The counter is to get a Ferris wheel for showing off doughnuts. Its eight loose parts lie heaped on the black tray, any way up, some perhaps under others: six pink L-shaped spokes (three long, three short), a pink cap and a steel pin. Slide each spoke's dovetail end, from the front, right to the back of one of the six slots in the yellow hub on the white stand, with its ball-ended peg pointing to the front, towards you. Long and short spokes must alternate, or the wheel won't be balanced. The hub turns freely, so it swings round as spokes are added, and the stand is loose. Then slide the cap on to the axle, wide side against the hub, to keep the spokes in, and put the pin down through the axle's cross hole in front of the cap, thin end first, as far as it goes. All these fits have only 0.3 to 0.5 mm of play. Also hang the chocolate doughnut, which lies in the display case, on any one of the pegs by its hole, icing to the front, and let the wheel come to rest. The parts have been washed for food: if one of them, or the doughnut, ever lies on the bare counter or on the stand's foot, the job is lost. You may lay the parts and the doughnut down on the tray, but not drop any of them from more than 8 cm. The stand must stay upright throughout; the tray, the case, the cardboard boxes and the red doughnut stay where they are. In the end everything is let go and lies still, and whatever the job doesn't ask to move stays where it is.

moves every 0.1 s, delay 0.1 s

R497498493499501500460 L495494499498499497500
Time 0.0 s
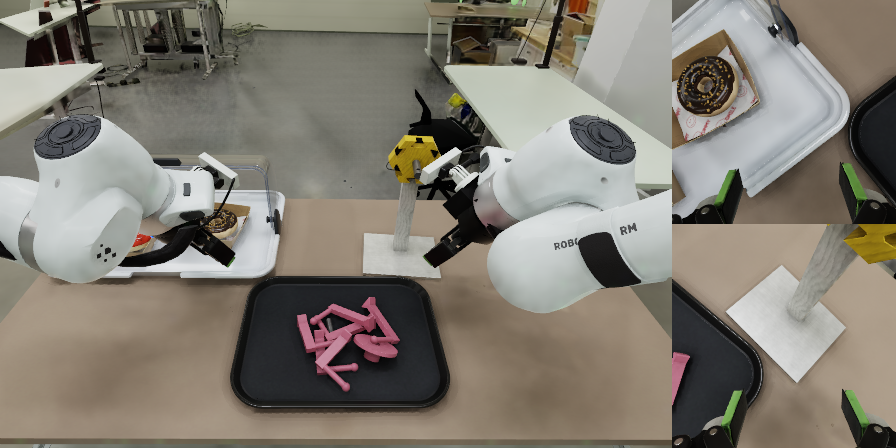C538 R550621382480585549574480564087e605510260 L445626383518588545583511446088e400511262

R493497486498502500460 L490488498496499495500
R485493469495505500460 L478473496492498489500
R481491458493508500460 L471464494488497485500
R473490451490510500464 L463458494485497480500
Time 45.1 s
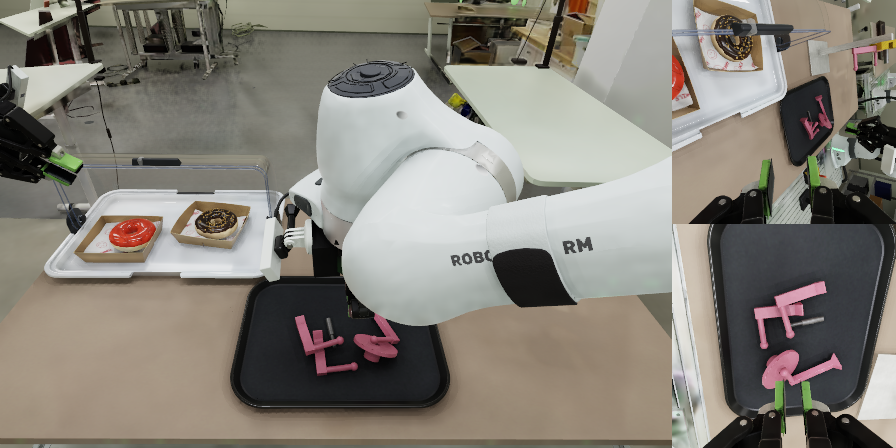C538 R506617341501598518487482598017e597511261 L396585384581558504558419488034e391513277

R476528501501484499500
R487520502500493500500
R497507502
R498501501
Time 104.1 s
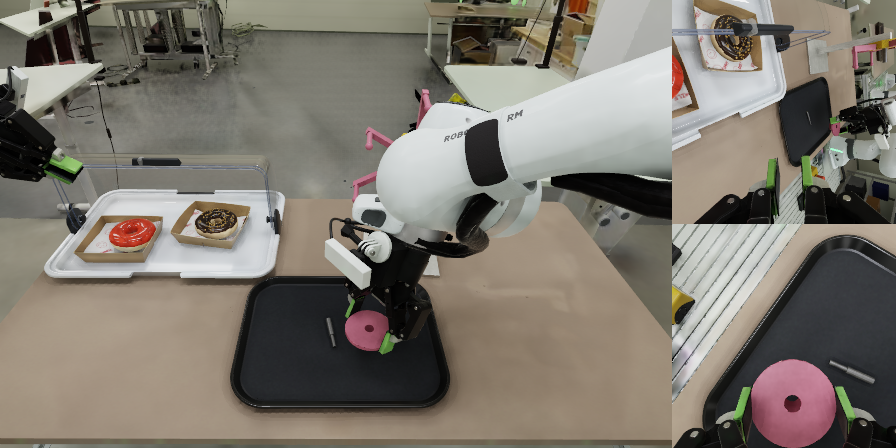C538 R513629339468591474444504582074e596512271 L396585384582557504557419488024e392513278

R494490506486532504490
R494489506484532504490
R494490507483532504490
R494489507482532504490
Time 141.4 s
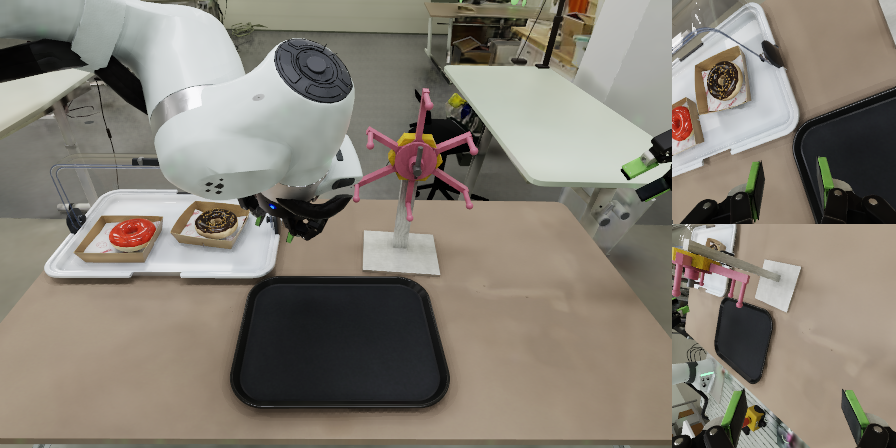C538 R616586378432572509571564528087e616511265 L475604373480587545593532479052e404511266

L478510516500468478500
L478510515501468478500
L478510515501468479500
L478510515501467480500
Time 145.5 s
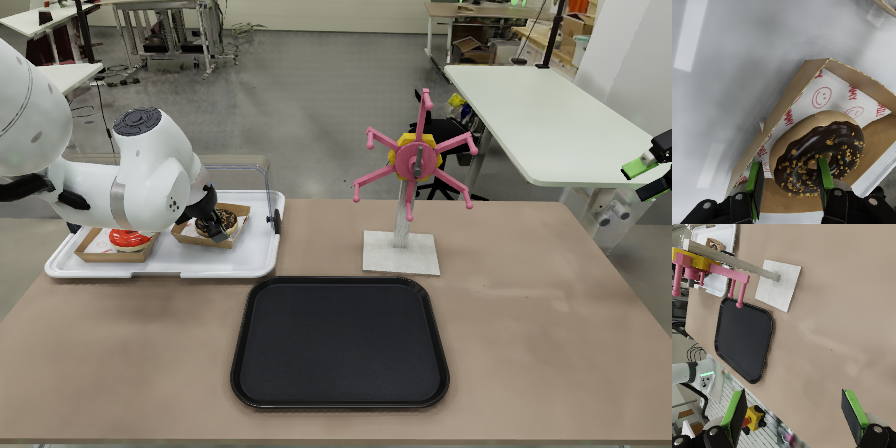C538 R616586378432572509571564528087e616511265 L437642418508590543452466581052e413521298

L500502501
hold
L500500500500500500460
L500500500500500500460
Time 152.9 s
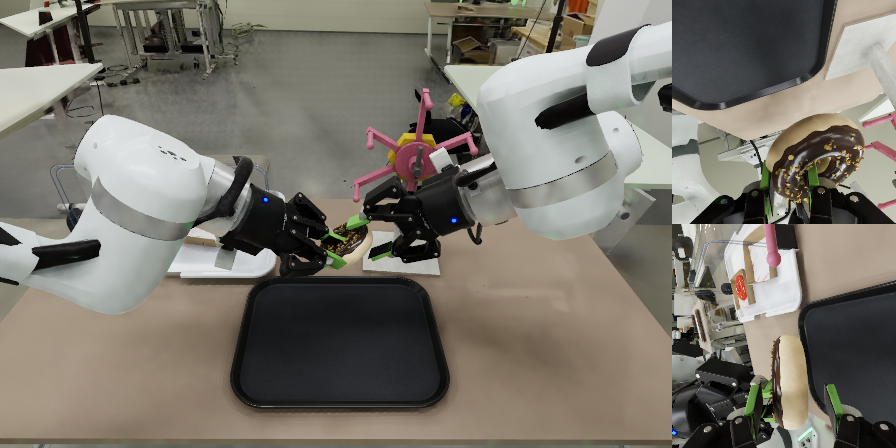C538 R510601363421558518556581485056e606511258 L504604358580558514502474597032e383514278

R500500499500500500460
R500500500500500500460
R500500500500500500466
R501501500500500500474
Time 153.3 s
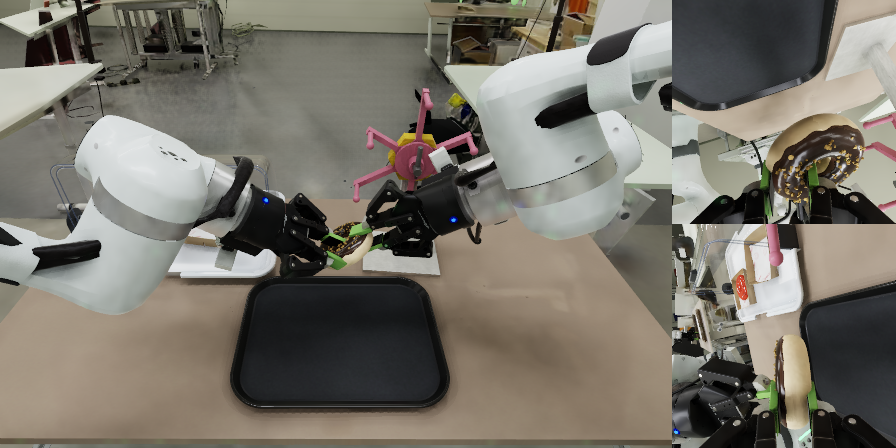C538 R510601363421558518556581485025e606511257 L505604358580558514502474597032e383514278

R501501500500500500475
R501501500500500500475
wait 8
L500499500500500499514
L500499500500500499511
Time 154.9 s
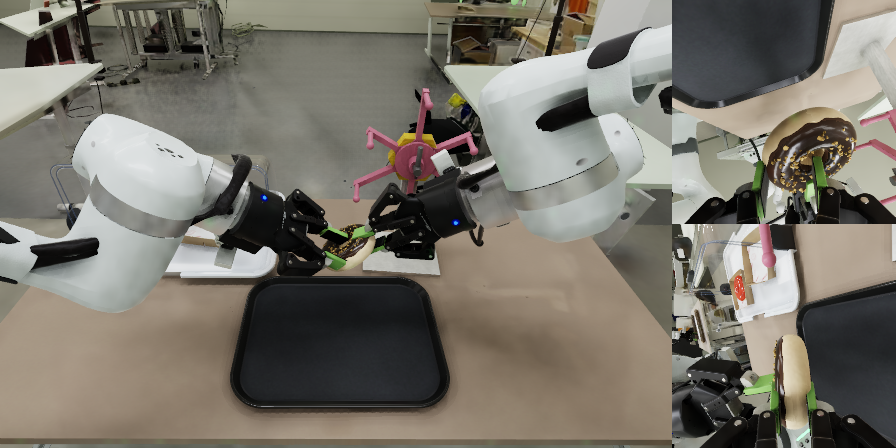C538 R510602363421558518557581485024e606511257 L504604359581557514502474596043e382515278

L500502499
hold
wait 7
L496497499
L491494499
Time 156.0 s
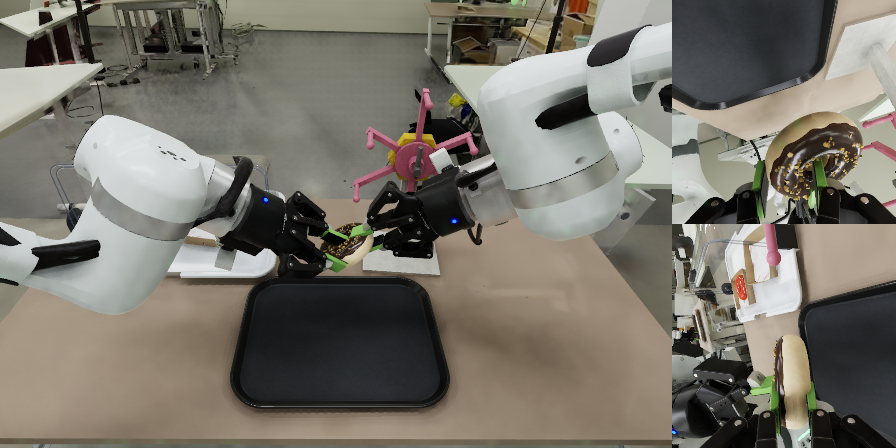C538 R510601363421558518556581485024e606511257 L504604358580558514502474597043e382515277

L478484496
L468476493
L455472494503503501500
L448474496506505502500
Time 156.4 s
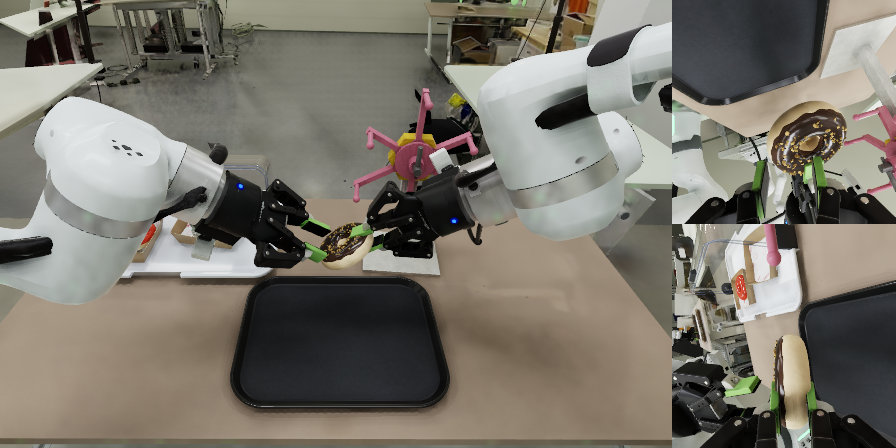C538 R510601363421558518556581485024e606511257 L492596357580558514503472596043e372517268

R504499496503496500490 L440482505514510506500
R508498492506492501490 L436488511521514509500
R520495482514485503490 L433494517523518511500
R528493475520479504490 L433495518524520511500
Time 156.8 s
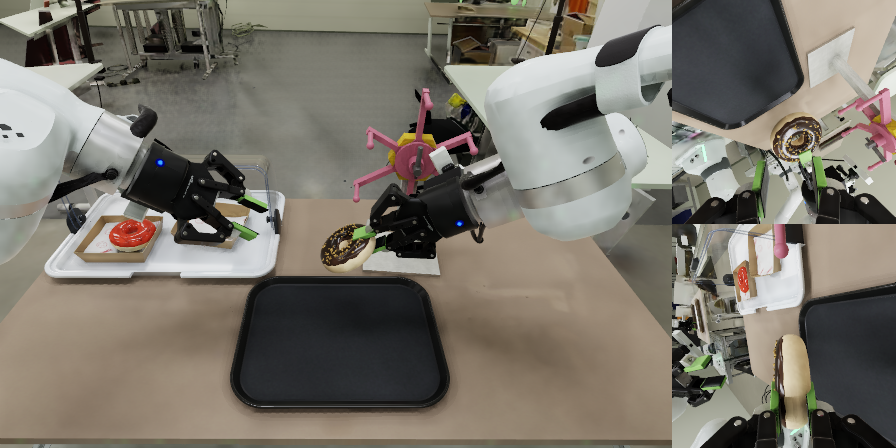C538 R512601361419556515557582497024e607511256 L470591361576563517521452585043e362520254

R531495476524477506490 L432495520522522510500
R530497483527477507490 L432495520520522508500
R526505502529480510490 L432495521518524505500
R524510514529482511490 L432494521518524503500
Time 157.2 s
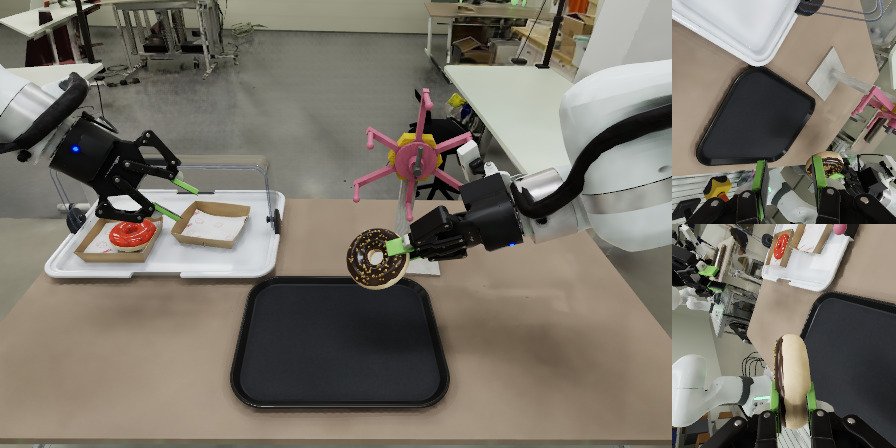C538 R525599353410543506540577550024e612511254 L437589371572568514554433550043e356524249

R521515527531485513490 L434494520518524500500
R519516532532487513490 L435494521518524498500
R518514533534492514490 L437495521518523495500
R518514532534494514490 L440496521518521493500
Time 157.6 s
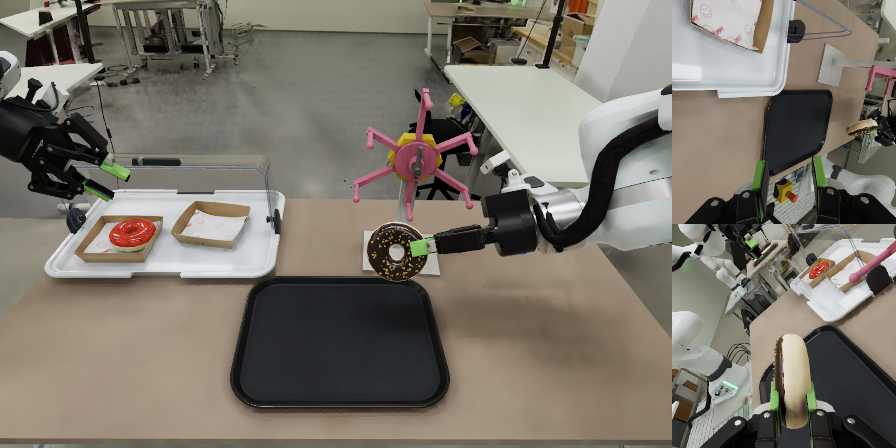C538 R533605365403524504516549586024e609512272 L410587379576564508564424509043e348530254

R516513530533497514490 L457497515513515493500
R516512530532498513490 L471499509509511495500
R513510529525500510490 L490499504504505498500
R510508527519500507490 L498500502
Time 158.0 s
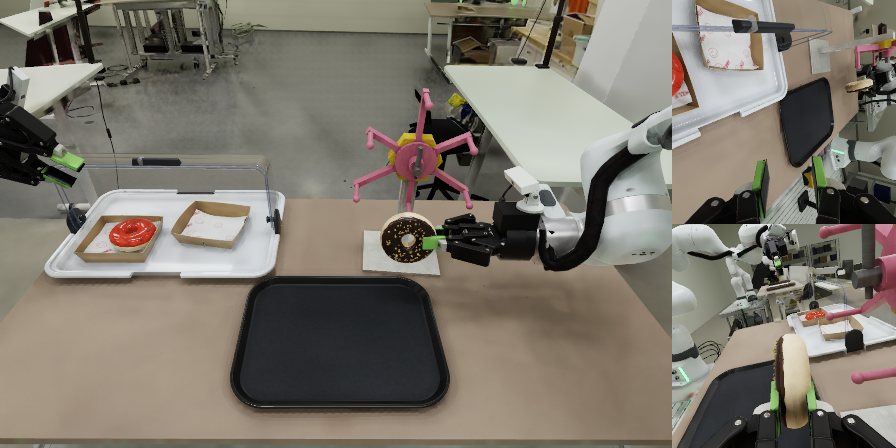C538 R539610376400506507508513599024e604516291 L396586383581558504558420489043e340536260

R505502520511500504490
R502500513504500502490
R501499505
R500498502
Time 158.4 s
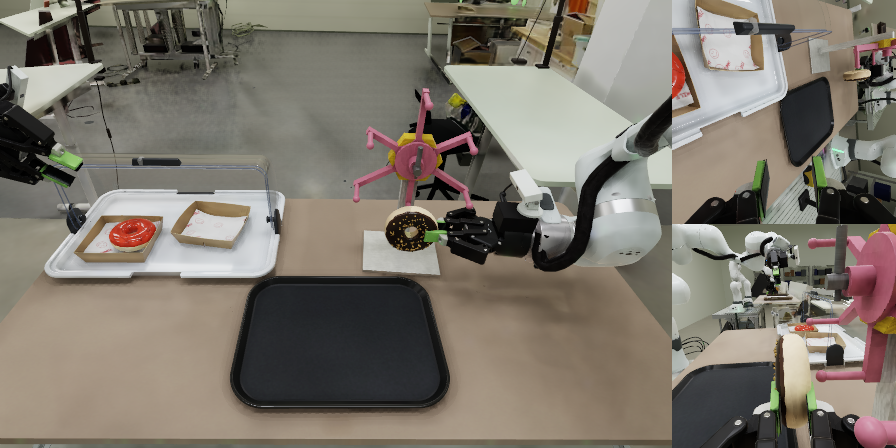C538 R541612383400499508508499600024e602520301 L396585383581558504558420489043e340537261

hold
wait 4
R501500504
R501501507
R501503513499500499490
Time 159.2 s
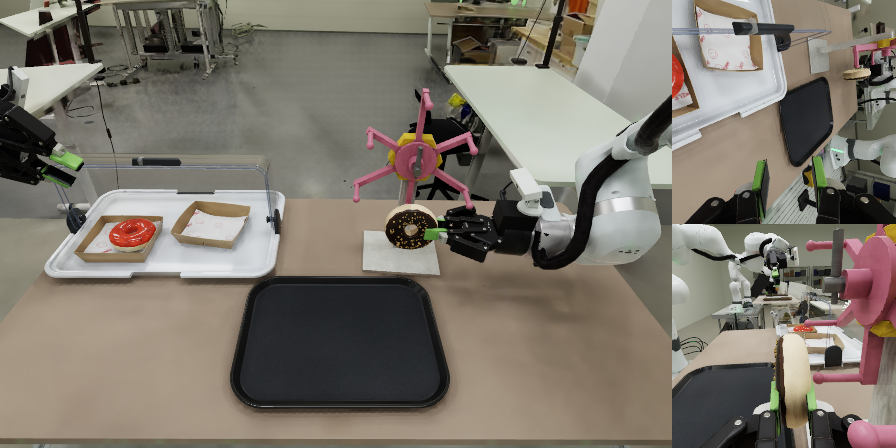C538 R541611384400499508508499600024e602520302 L396586384581558504558419488043e339537261

R501504516
R501502517
R502501515
R501500512
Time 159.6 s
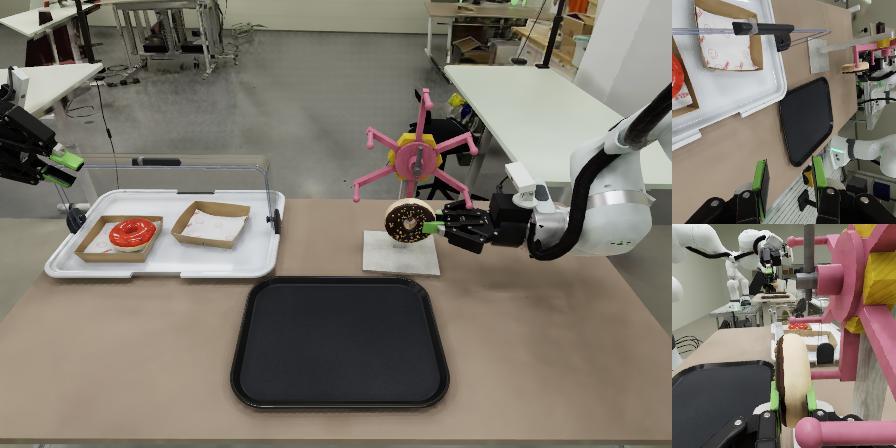C538 R541612391400500508508500600024e601523305 L396586384581558504558419488043e339537261

R501501511
R500501508
R501501507
R501501507
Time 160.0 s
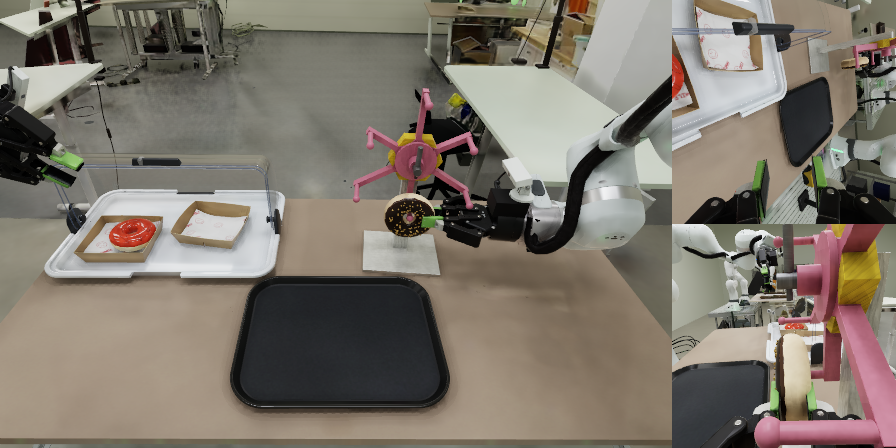C538 R542612394400500508508500600024e601524308 L396586384581558504558419488043e339537261

R501502508
R500502506
R500503503
R501505502
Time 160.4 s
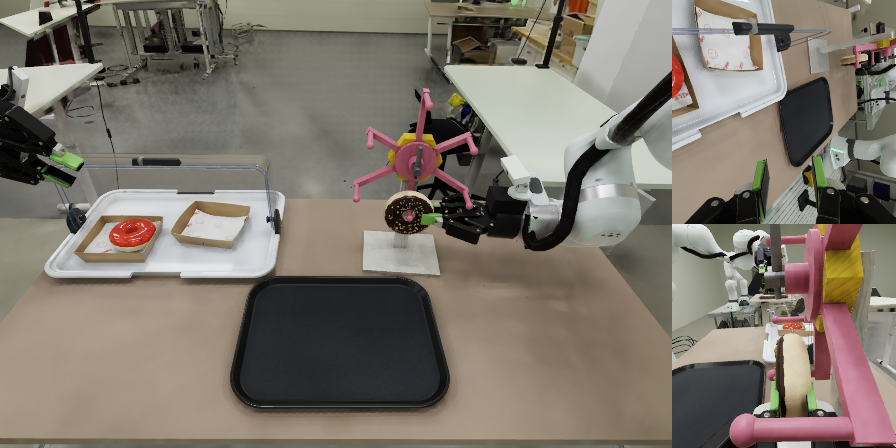C538 R542613396400500508508500600024e600525309 L396586384581558504558419488043e339537261

R501504502
R500504502
R500503501
R500503501
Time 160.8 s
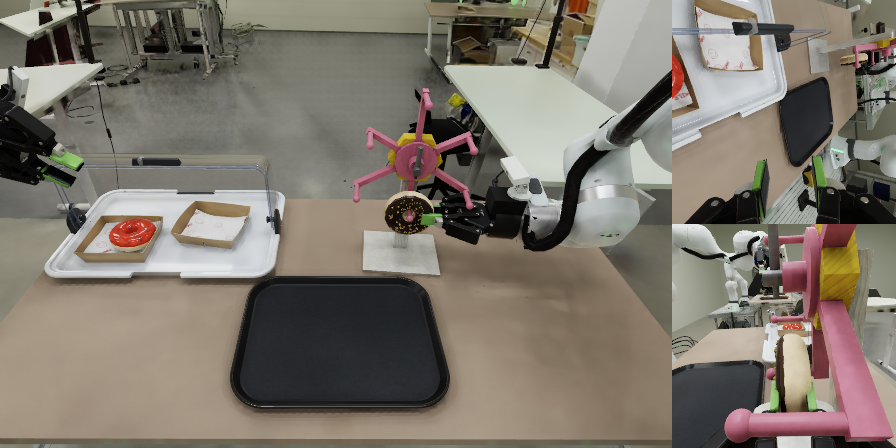C538 R542613397400500508508500600024e600526310 L396586384581558504558419488043e339537261

R500503501
R500503501
R500503501
R501502501
R501502501
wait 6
R500501500500500500522
R500501500500500500522
R500501500500500500522
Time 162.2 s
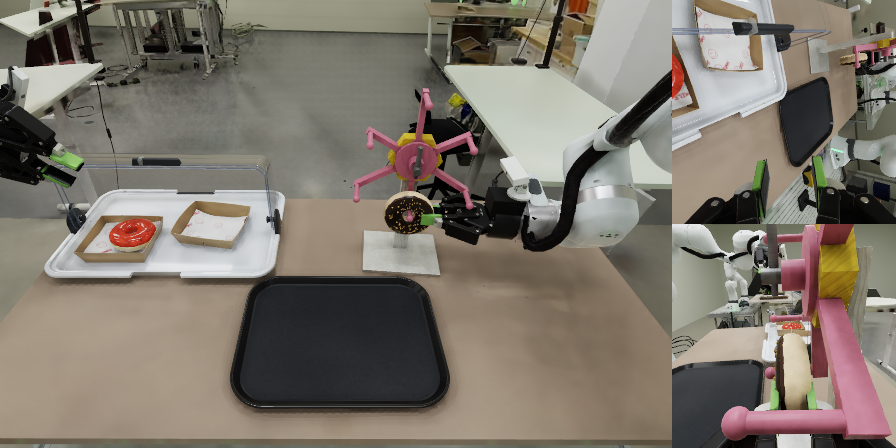C538 R542615397400501509509500600031e600526310 L396586384581558504558419488043e339537261

R499496498500499501515
R500495499500499501507
R500497499
hold
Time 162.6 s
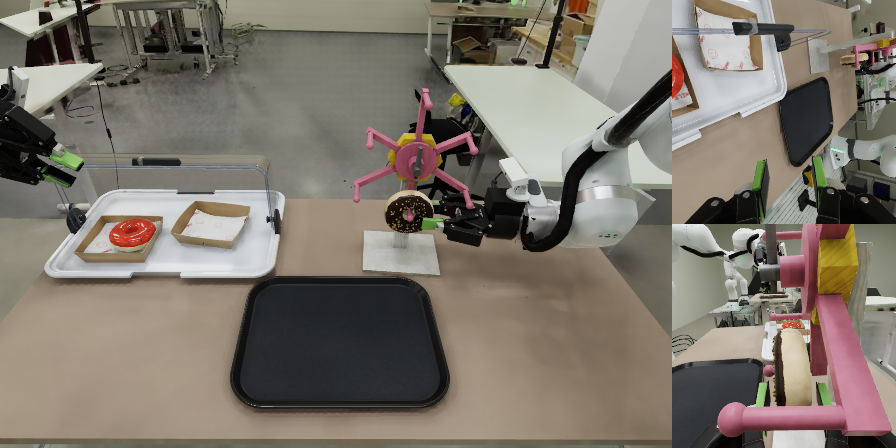C538 R542614397400500508508500600047e600526311 L396586384581558504558419488043e339537261

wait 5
R503500499
R506500499
R514500499
R519500498
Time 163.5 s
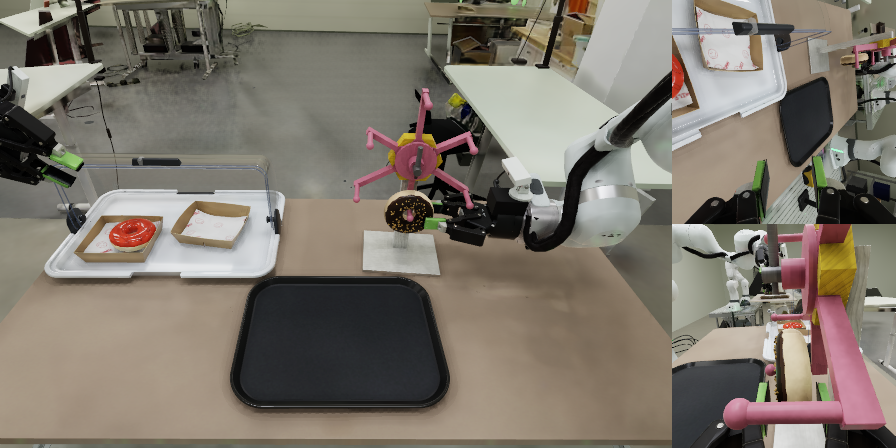C538 R544614397400500507507500600047e601526311 L396586384581558504558419488043e339537261

R528499496
R532498493
R521499495
R515496491
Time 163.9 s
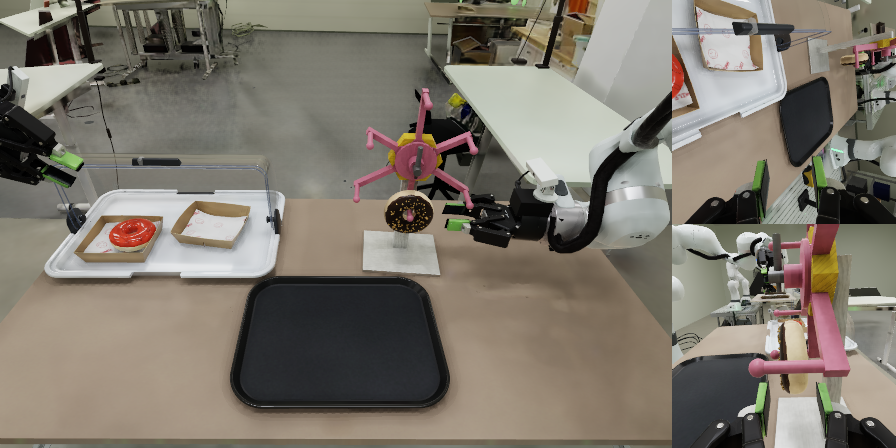C538 R556613395400500508508501600047e605526310 L396586384581558504558419488043e339537261

R511494489
R517492487
R516493490
R509497492
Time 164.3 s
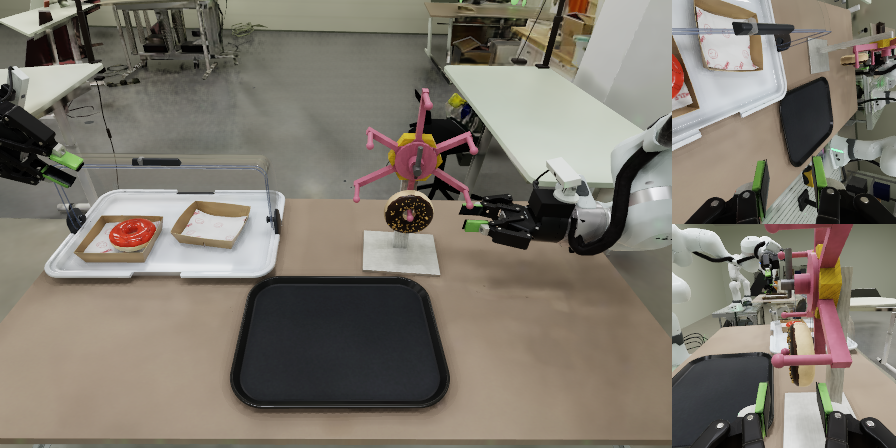C538 R561611392400500507507500600047e607524308 L396586384581558504558419488043e339537261

R506498494
R507497494
R507496495
R505497495
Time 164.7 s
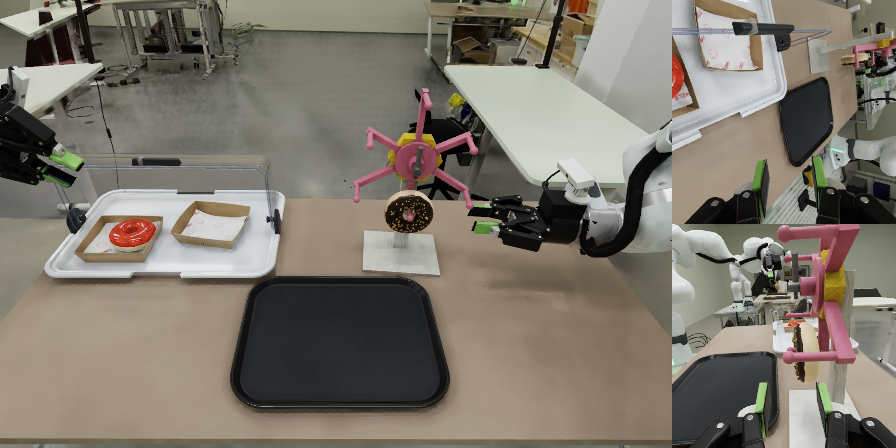C538 R564610389400500507507500600047e608523307 L396586384581558504558419488043e339537261

R505497495
R505498495
R504498496
R501499498
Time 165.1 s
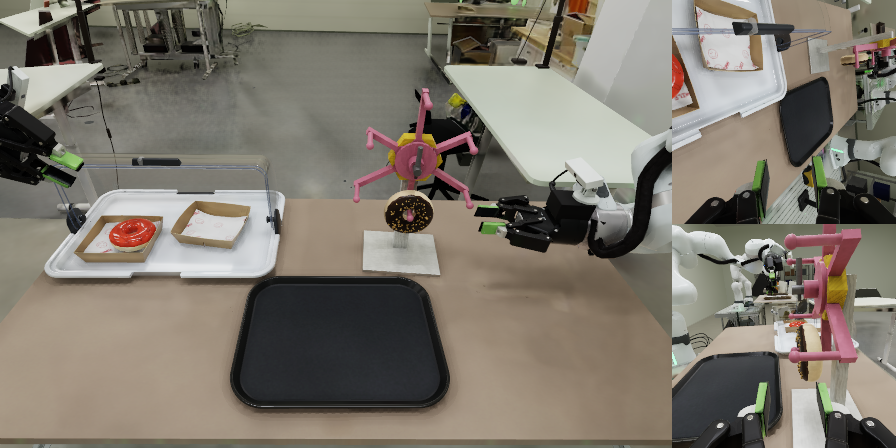C538 R567609388400500507507501600047e609523306 L396586384581558504558419488043e339537261

hold
hold
hold
hold
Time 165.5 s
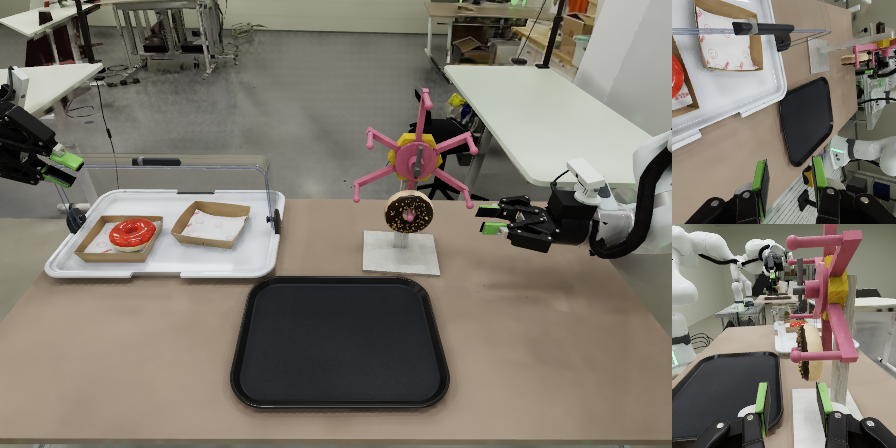C538 R566609388400500507507500600047e609522305 L396586384581558504558419488043e339537261

hold
hold
hold
hold
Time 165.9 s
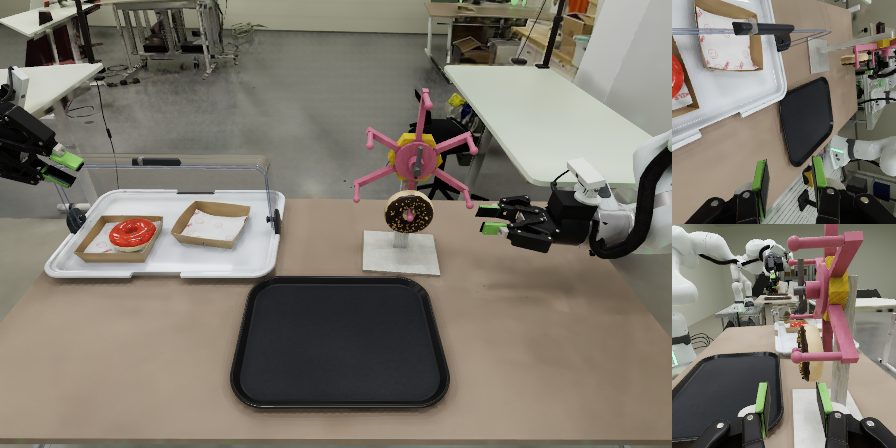C538 R566609388400500507507500600047e609522305 L396586384581558504558419488043e339537261

hold
hold
hold
hold
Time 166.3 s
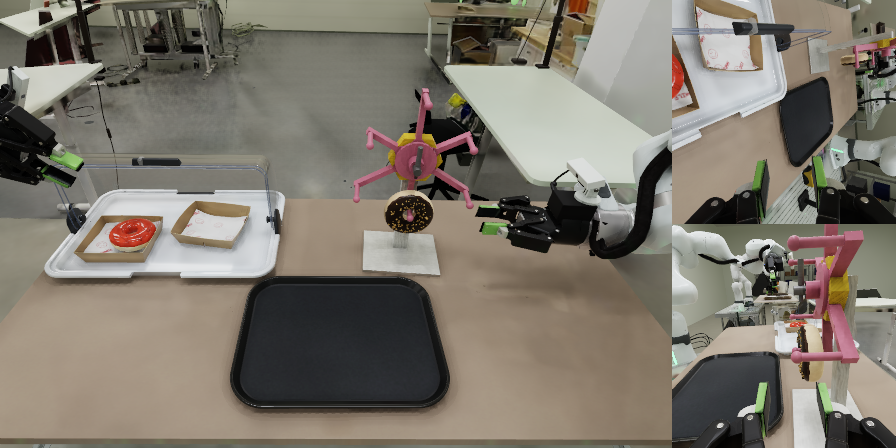C538 R566609388400500507507500600047e609522305 L396586384581558504558419488043e339537261

done
